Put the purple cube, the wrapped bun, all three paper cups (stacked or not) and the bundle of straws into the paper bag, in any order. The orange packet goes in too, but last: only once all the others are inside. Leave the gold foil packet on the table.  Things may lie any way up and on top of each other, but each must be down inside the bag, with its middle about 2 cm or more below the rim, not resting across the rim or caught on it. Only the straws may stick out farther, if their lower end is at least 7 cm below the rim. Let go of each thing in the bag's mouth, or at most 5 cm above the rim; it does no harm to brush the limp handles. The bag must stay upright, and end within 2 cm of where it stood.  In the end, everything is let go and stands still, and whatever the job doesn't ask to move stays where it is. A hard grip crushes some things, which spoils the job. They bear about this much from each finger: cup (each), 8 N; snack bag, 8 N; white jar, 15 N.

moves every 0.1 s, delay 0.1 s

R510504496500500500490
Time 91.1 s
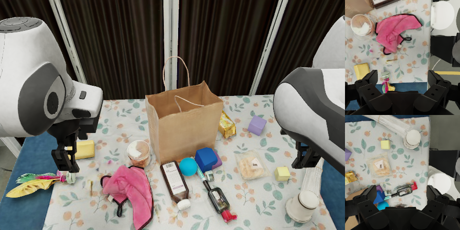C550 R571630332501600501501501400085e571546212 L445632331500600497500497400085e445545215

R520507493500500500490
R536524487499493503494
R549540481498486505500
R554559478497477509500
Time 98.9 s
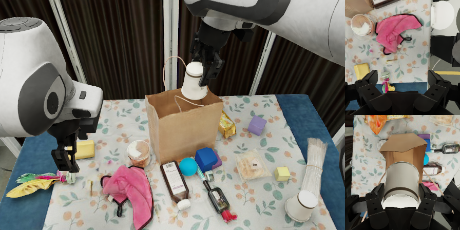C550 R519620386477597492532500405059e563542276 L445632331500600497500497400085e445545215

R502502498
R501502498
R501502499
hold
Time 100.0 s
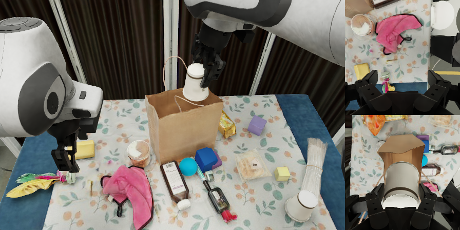C550 R520621385478597492532500405059e564542275 L445632331500600497500497400085e445545215

R504529503
R502530504
R499530504
R498522505501497501516
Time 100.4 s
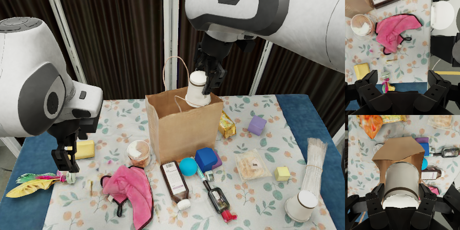C550 R522628385478597492532499405059e564542275 L445632331500600497500497400085e445545215

R497514506501497501516
R497508506501498502512
R497504507
R497503506
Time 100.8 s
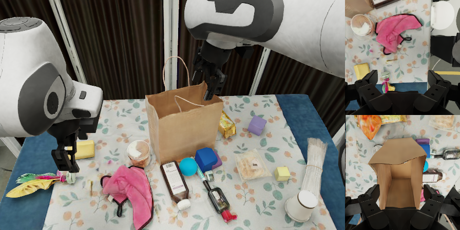C550 R522632385479597492532499405075e564542276 L445632331500600497500497400085e445545215

R497503506
R497503505
R497503505
R497502504
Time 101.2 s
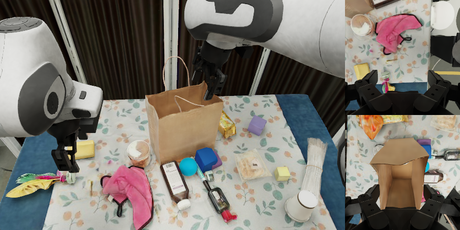C550 R522632385478597493534500406075e563542276 L445632331500600497500497400085e445545215

R498500503
R498499503
R499497502
R499497502
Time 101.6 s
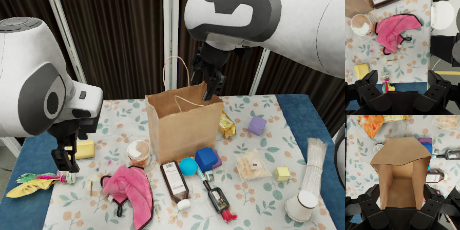C550 R522633386477597492534501406075e563542277 L445632331500600497500497400085e445545215

R502494500
R505491497
R517491486
R529491474
